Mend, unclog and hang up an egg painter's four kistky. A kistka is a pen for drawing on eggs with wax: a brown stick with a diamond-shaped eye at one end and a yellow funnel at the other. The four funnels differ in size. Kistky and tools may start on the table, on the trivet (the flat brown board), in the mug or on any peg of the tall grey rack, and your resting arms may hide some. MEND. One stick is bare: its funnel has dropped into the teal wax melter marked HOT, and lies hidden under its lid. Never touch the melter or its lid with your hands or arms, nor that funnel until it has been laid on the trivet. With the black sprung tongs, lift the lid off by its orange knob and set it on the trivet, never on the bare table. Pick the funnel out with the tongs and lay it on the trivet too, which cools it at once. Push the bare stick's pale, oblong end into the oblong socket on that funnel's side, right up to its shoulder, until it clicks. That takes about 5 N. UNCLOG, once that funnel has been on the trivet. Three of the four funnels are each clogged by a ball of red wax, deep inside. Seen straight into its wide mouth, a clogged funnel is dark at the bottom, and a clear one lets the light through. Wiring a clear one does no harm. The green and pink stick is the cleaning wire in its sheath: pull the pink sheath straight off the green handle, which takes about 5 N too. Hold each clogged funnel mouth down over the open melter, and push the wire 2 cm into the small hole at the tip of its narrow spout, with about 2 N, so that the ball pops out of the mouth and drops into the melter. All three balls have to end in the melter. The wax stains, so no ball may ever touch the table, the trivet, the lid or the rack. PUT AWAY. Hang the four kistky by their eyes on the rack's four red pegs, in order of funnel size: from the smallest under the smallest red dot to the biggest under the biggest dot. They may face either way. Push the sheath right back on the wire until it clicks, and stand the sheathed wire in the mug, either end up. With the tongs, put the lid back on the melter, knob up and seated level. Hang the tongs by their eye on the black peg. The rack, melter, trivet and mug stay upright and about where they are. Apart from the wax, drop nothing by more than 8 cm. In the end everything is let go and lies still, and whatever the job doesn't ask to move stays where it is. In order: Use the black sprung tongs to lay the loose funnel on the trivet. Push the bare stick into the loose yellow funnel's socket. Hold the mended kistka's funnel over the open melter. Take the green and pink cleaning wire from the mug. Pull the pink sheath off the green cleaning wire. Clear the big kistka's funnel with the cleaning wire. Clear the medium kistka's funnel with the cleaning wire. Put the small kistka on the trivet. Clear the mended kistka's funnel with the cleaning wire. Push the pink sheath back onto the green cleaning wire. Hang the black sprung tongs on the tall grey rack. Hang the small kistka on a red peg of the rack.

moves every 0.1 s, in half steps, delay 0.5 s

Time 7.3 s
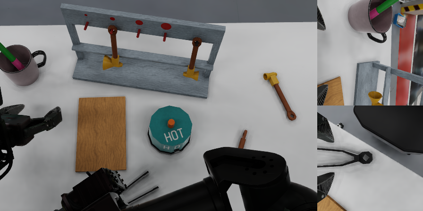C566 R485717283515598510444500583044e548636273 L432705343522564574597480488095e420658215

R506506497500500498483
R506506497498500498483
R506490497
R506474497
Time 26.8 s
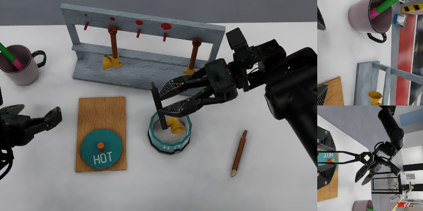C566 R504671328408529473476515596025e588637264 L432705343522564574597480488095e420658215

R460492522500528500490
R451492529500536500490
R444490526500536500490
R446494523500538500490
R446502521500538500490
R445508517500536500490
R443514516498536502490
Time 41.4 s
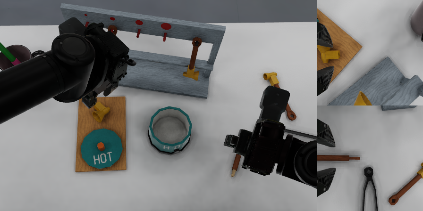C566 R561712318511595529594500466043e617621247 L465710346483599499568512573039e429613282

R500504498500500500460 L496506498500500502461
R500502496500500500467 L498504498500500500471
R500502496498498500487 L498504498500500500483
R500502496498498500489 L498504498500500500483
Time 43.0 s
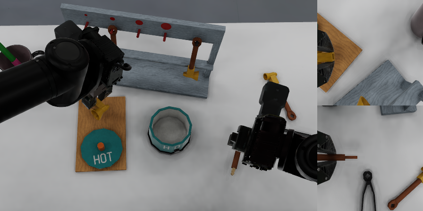C566 R557706320503595531595506470012e617619248 L465705344486599503571508570018e422612280

R437470538510486521490 L512492481513518487490
R437472538510486519490 L514492481513518489490
R435474534508486519490 L512494481513516489490
R435474534510488521490 L514496479513518487490
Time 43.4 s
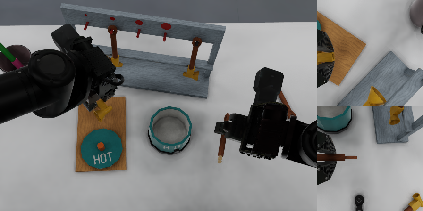C566 R543699327484593534596523482012e616619251 L468702341497599516579493560018e410610275

R435478534510488521490 L510496479513518489490
R432482529508486521490 L510496479513516489490
R460486522505492512490e481518510 L506498483507510493490
R460486522507492511490e479520510 L504500483507510493490
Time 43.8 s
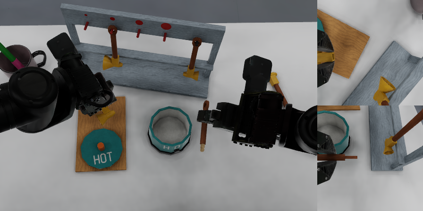C566 R529695333467587537592538494012e613620255 L472701338509596526585479549018e402610270

R442486524508490517490 L511496485511514491490
R430486525508486519490 L508496479513516489490
R458490518505492512490 L505498485507510493490e482508478
R458492518505492512490 L505500485507510493490
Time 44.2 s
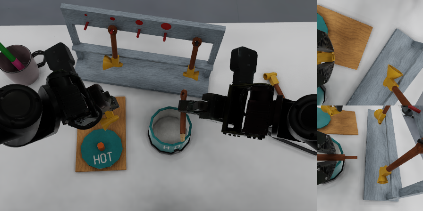C566 R518692338453580537587549503012e609623258 L474700335518593532587469538018e396610265

R440492522508488517490 L513494487511514489490
R426492523508486519490 L508494483513516489490
R453494517505492512490 L503498488507510493490
R453496515505492512490 L505500485507510493490
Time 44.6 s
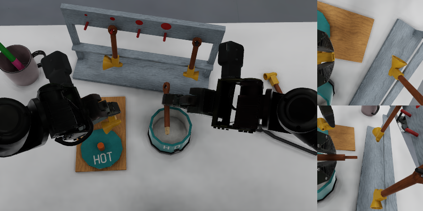C566 R508690341443574537581557511012e604626261 L475699332526589537588462529018e392610261

R441496518506490518490 L511496485511512491490
R435498516506488518490 L506500481509512493490
R451500515505492512490 L506500483507510493490
R461498514505494510490e465514511 L505498489507508493490
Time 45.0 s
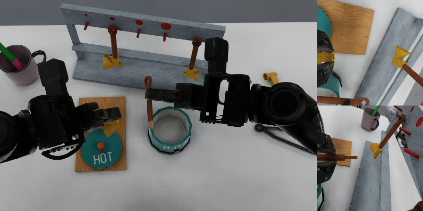C566 R496689344432565535573566520012e598628265 L477698330536584540587454517018e389610257

R467496511503494508490e469512509 L503500490506508495490
R471496509503496508490 L501502492504506498490
R477494510503496508490 L501500494504504498490
R478492506503496506490 L503500494502504498490
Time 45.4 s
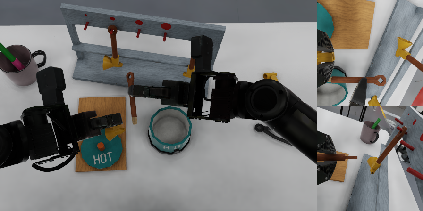C566 R484689346423555531563573528012e591630268 L480696328546577544584447505018e386610253

R478492504502496504490 L503502494502504498490
R478492504503498506490 L502500496
R485498508502498504490 L498500496502502498490
R487498507500498504490 L500500496504504498490
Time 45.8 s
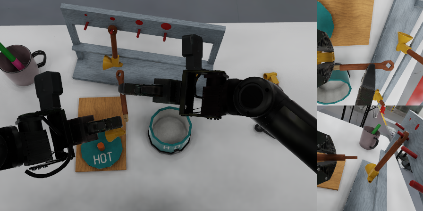C566 R480690348420551530559575530012e586632270 L480696327549575544583445500018e385610252

R490498505 L498502498
R496496504 L498504498
R498496504
R500496504
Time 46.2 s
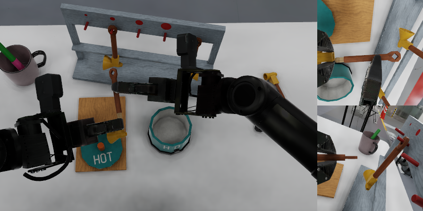C566 R477689348417548529556576533012e584632271 L482696326552573544582443498018e385610251

R498496502
R498496502
hold
R500496498504498504490
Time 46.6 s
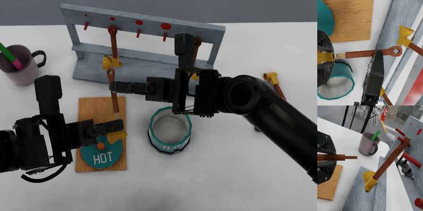C566 R475689349417547528555577533012e582632271 L481696325553572544582443496018e385610251

R500496496507496505490
R503502490505498506490
R505504485503498506490
R504508483
R507508485
R505506487
R505508489
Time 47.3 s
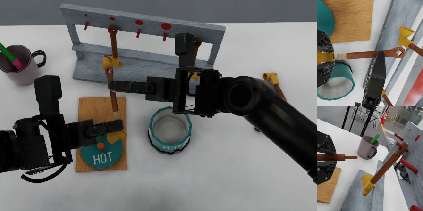C566 R475688348414543528551578537012e583632270 L481696325553572544582443496018e385610251

R505510487 L500496502
R504510483 L500496502
R504512480 L498498504
R504514478 L499498506
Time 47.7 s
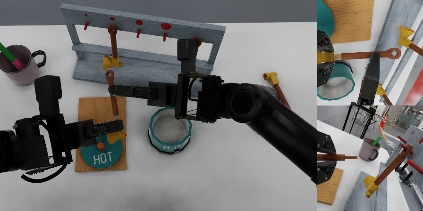C566 R476688346414542528550578538013e585633269 L481697325553573544582443496018e385610251

R503516474 L497496506
R503516472 L497496508
R501518470 L495494511
R501518470 L493494515
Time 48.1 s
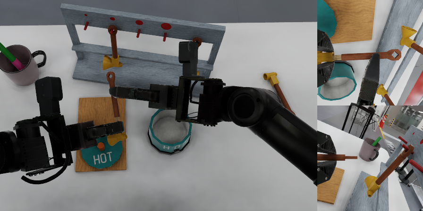C566 R476688345414541529550578538012e587634267 L482697324553573543582443496018e385610251

R499518468 L494492517
R500500500500500500490 L494492519
R500500500 L494490519
R500502496 L494490519
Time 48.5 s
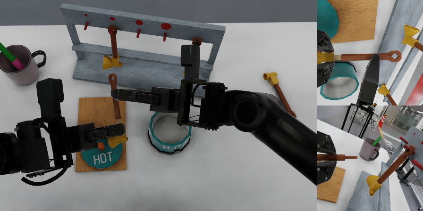C566 R477689343414541530550578538012e588635266 L482697323553573542582443496018e385611251

R499506490 L495494513
R499506490 L495494513
R499506490 L495494513
R499508490 L495494513
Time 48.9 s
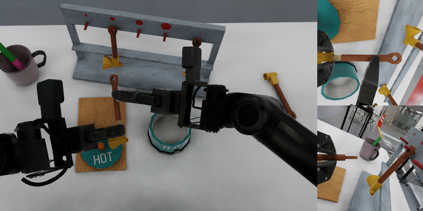C566 R477688344414541531550578538012e589635266 L482697323553573543582443496018e385611251

R499506494 L495494511
R498504498 L495494511
R496502504 L495494511
R497502506 L497496508
R498504504 L498498504
R500506500
R500506498
R500506496
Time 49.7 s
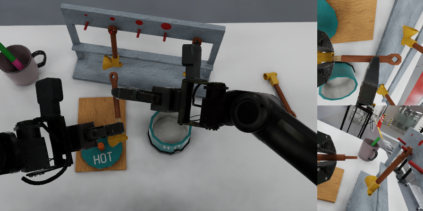C566 R477687345414541531550578538013e588634266 L482697324553573544582443496018e385610251

R500504496
R500504496
R500504496
R500504496
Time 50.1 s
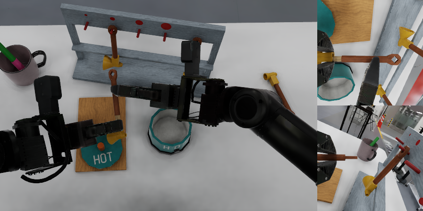C566 R477687346414541530550578538013e587634268 L481696325552573544582443496018e385610251

R500504496
R500502496
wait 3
R498502502
R498500504
R497498508
R495494515
R495490515
R499490512
R501492510
R501492510
R501492510
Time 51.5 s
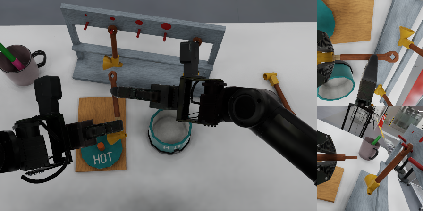C566 R476689346414542529550578537013e586634268 L481696325553573544582443496018e385610251

R501494508
R501494506
R500496504
hold
hold
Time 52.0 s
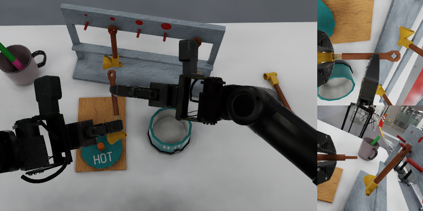C566 R476688346414542529550578538013e585634269 L481696325553573544582443496018e385610251

hold
R498502500498498498490
R496504498498496496490
R496506496498494496490
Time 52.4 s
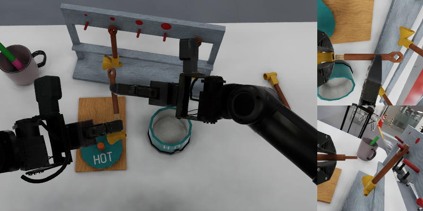C566 R476687347414541530550578538013e585633269 L481696325553573544582443496017e385610251

R495512490497492494490
R499512488498494496490
R501508486
R503508488
R505510485
